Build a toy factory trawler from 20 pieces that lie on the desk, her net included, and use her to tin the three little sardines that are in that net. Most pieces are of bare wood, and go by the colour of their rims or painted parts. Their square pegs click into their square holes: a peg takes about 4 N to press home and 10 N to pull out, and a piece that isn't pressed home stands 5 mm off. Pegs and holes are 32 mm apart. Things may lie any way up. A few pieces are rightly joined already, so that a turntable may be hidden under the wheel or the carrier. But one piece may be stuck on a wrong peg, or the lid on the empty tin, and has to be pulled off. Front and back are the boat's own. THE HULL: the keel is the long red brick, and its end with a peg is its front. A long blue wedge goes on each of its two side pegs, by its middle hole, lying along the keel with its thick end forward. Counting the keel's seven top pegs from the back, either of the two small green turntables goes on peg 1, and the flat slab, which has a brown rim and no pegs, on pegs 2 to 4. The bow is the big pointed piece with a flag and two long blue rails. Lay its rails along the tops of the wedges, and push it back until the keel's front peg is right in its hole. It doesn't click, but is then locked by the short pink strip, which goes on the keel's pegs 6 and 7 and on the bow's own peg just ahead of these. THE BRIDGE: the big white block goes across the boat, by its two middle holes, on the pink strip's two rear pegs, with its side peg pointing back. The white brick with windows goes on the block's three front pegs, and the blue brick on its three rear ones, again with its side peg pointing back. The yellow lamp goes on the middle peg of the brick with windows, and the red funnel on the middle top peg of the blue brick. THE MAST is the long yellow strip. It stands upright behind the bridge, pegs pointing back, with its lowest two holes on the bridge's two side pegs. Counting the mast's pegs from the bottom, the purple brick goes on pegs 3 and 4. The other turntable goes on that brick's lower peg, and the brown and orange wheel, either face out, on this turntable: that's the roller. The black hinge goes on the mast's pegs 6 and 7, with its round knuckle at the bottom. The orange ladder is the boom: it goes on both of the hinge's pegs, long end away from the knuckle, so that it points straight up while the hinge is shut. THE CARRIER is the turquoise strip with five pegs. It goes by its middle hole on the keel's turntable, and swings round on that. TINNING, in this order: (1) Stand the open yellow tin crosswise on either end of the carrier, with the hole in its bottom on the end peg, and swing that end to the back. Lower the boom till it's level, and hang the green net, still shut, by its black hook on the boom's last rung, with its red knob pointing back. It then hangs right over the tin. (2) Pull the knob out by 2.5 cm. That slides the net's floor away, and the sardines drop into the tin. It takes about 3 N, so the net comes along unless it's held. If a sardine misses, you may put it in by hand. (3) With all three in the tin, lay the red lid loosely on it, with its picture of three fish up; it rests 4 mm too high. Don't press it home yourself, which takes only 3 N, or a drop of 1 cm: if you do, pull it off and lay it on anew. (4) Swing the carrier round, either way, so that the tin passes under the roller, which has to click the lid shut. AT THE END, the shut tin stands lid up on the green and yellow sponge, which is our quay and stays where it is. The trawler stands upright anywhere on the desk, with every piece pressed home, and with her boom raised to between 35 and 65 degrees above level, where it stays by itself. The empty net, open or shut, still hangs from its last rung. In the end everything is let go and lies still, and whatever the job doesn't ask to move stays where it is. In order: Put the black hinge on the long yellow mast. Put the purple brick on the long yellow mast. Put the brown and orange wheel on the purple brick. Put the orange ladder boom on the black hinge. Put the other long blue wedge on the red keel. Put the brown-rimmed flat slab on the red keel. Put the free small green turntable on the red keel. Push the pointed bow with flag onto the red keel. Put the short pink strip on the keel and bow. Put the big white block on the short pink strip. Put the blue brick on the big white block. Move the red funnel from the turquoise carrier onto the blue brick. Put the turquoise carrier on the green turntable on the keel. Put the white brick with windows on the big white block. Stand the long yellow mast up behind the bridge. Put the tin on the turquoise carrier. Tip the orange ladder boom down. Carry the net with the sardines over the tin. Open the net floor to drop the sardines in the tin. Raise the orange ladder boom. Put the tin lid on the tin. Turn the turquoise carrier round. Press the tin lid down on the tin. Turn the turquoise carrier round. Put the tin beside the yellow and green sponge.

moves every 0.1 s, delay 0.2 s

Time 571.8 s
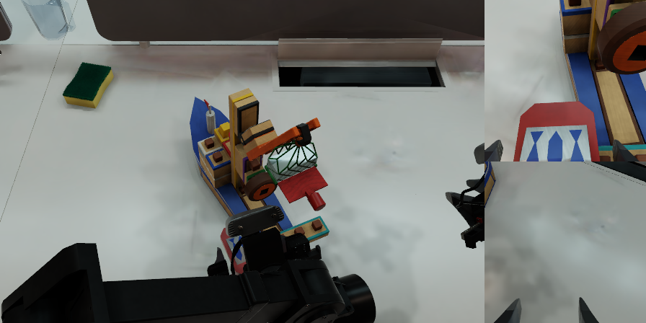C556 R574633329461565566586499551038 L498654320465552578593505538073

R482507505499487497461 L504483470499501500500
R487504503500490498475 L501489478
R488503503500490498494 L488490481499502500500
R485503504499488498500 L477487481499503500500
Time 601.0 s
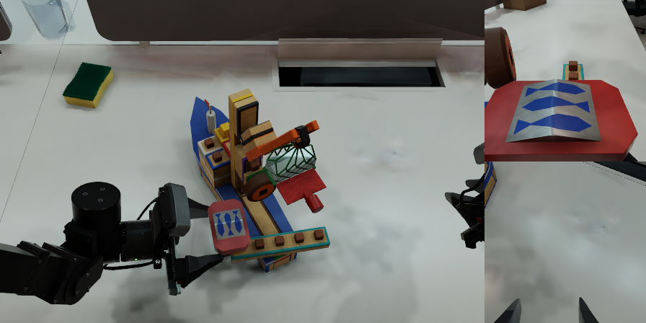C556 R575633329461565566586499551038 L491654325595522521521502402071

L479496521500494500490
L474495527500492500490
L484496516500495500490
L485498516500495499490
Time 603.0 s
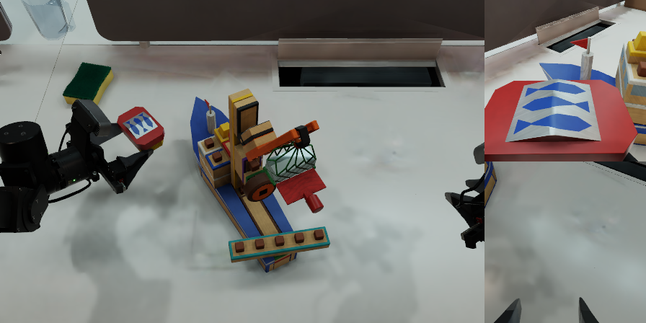C556 R575633329461565566586499551038 L453651371572522566567501426071

L481501526500491500490
L475500534500489500490
L482502522500492500490
L483504521499492500490
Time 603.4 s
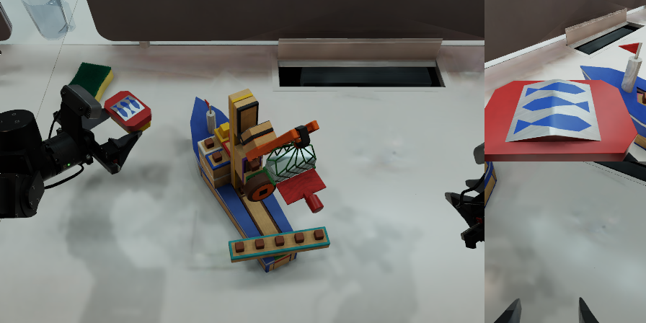C556 R575633329461565566586499551038 L446651381565522573575501433071

L481503526500491500490
L475502533500488500490
L482502522500492500490
L483503521500492500490
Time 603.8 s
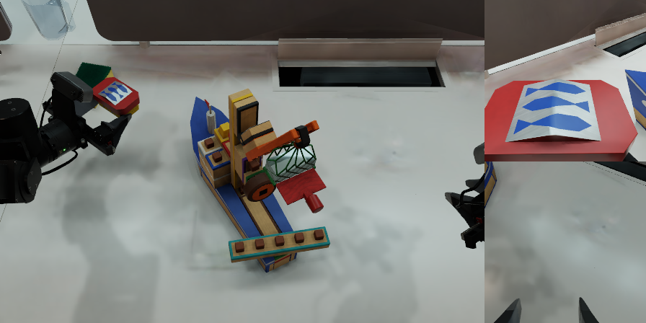C556 R575633329461565566586499551038 L440652388558522578580501440071

L480503526500491500490
L475504532500488500490
L481503522499491500490
L483504521499492499490
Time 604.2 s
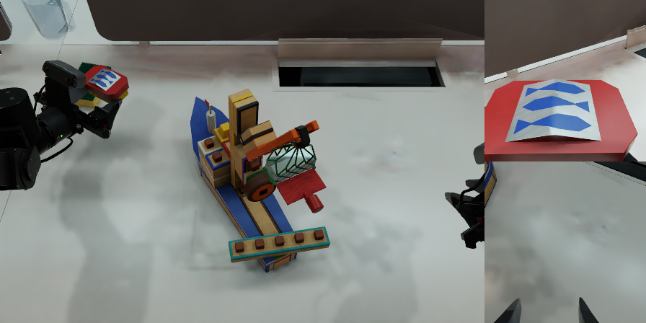C556 R575633329461565566586499551038 L432653399548522585587502451071

L480505527500491499490
L474506532500488500490
L481505521500491500490
L483505520500492500490
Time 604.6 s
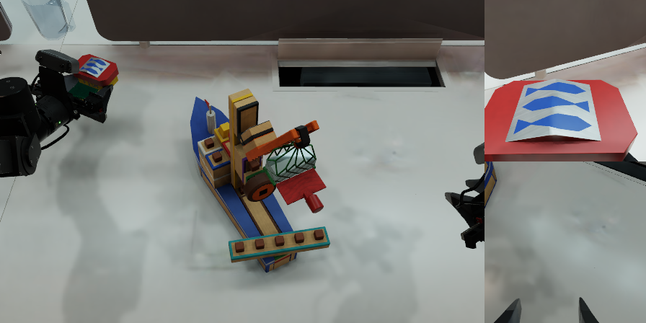C556 R575633329461565566586499551038 L427655407540523589591501458071

L481507525501491500490
L478509527500490500490
L484506517500493500490
L487508511500494500490
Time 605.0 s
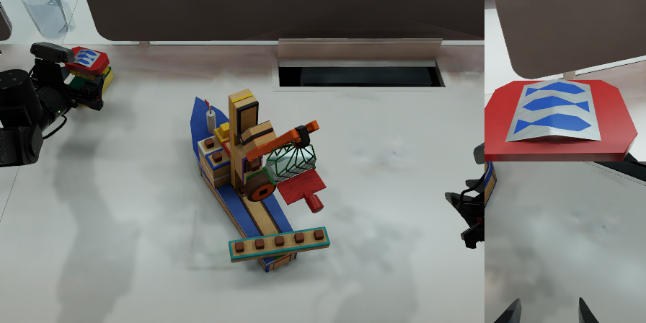C556 R575633329461565566586499551038 L420659417530523593595501469071

L489509510501495499490
L489511510500495499490
L490507509501495500490
L492501507502496500490
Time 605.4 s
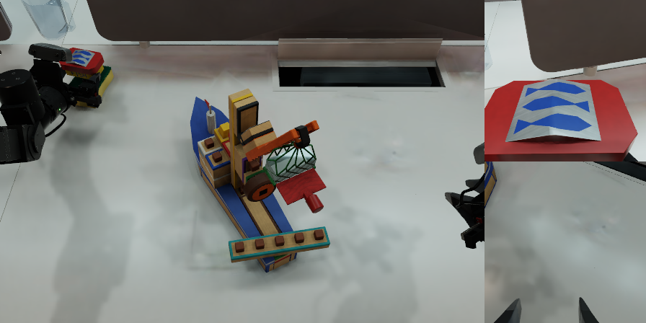C556 R575633329461565566586499551038 L416664420525524594597500475071

L495502504
L497503502
L497503502
L497503502
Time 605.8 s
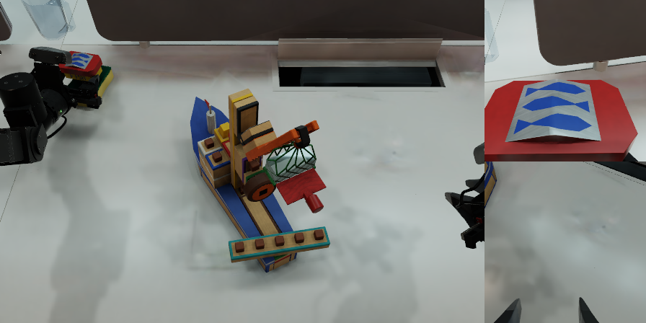C556 R575633329461565566586499551038 L415666422523524594597499477071

L499500501502500501490
L502496501
L502494501
L500494501
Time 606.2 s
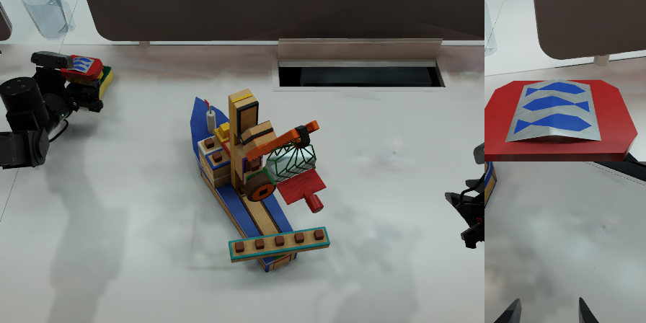C556 R575633329461565566586499551038 L415668422523524594597499477071

L500494501
L500494501
L500494501
L500494501
L500495501
L500496501
L500497501
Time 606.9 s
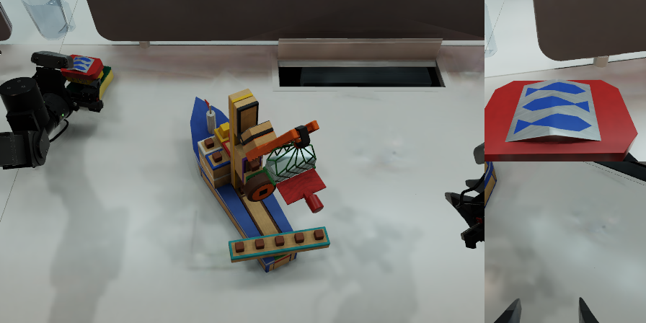C556 R575633329461565566586499551038 L415668422523524594597500477071

L500497501
L500497501
L499498501
L500498500
L500497500
L499497501
L499498501
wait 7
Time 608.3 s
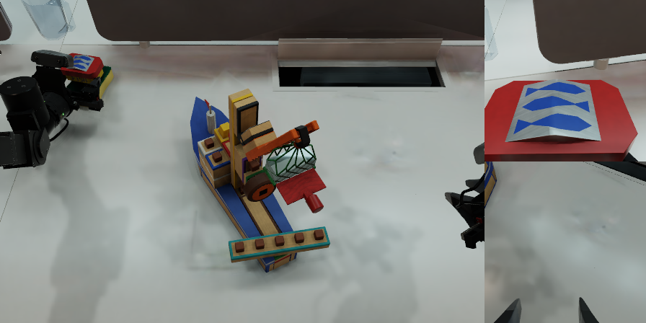C556 R575633329461565566586499551038 L415667422522523595597500477071

hold
L500503500501501500490
L500507499
L500507499
L500511499
L500513499
L501512499
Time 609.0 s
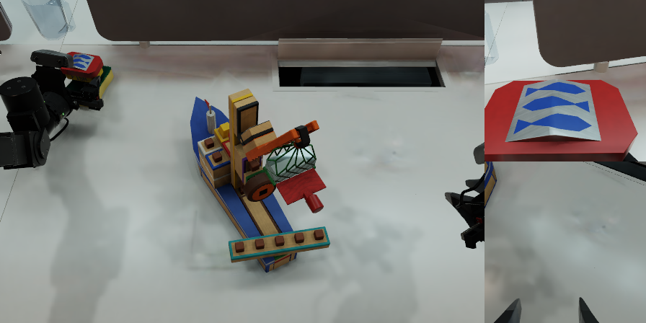C556 R575633329461565566586499551038 L415667422522521595597501477071

L501511499
L501510499
L500509499
L501507499
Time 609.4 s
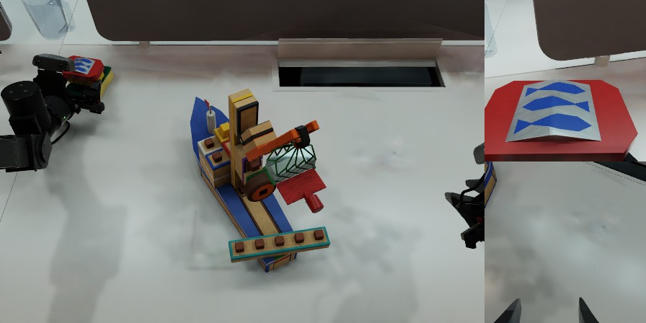C556 R575633329461565566586499551038 L415670422522522595597501477071

L501505499
L501504499
L501504499
L500505499
L501505499
L501505499
L501505499
L501504499
L501504499
L500504499
L500504499
L500504499
L500503500
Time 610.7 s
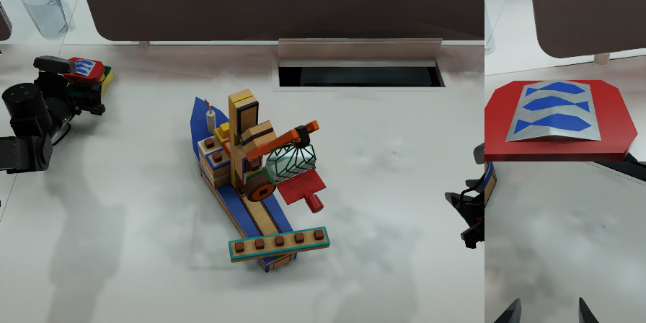C556 R575633329461565566586499551039 L415670422523522595597501477071

L500502500
hold
hold
hold
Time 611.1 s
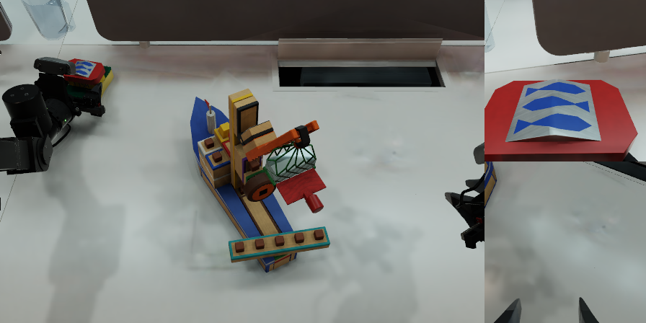C556 R575633329461565566586499551039 L415671422523522595597501476071

L501501500500500500518
L501501500500500500518
L500500500500500500515
L500502499
L501503499
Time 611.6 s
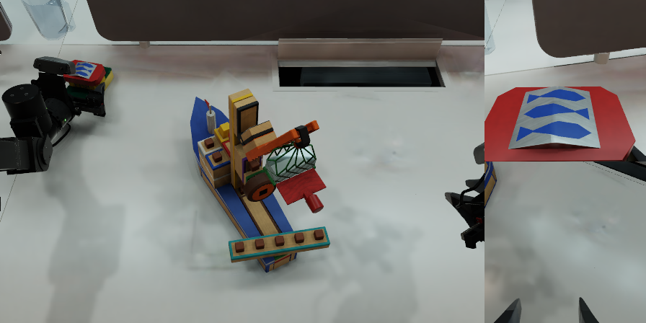C556 R575633329461565566586499551039 L415671422523521595597501476086

L500503499
L500503499
L500503499
L500503499
L500503499
L500503499
L500503499
L500503499
L500503499
L500502500
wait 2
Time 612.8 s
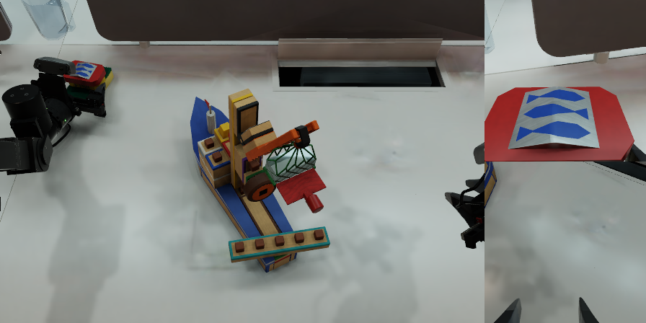C556 R575633329461565566586499551039 L415671422523521595597501476087

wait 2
L498499494
L497497487
L494492475
L492482469503501501500
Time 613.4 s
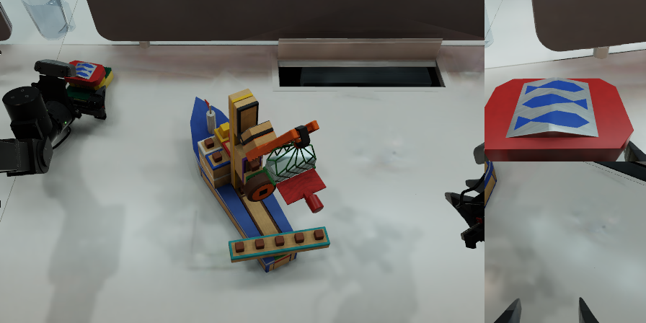C556 R575633329461565566586499551039 L414674419523524594597500476087

L494482479504501501500
L497481479503500500500
L499479473
L499476470
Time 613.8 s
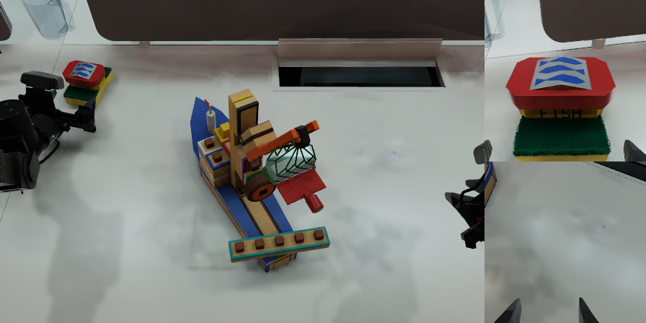C556 R575633329461565566586499551039 L412671409523524594597500477087

L499469470504501501500
L502466468504501501500
L504469475504502501500
L504476482503501500500
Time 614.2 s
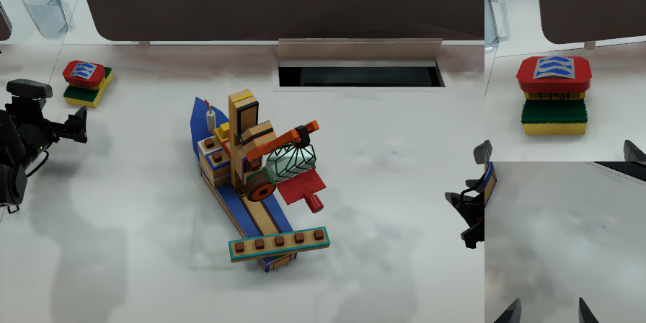C556 R575633329461565566586499551039 L411663398523524594597500477087

L502491490
L502498497500500500500
hold
hold
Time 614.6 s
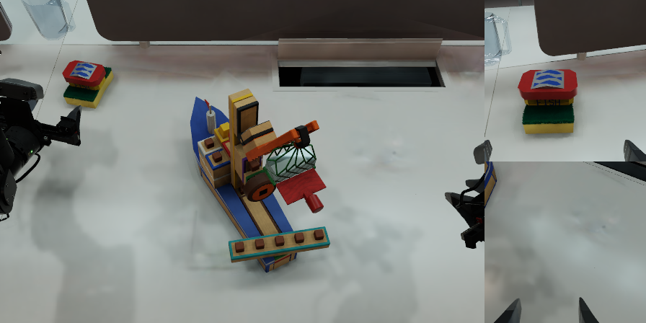C556 R575633329461565566586499551039 L412656392524521595597501476087

hold
hold
hold
hold
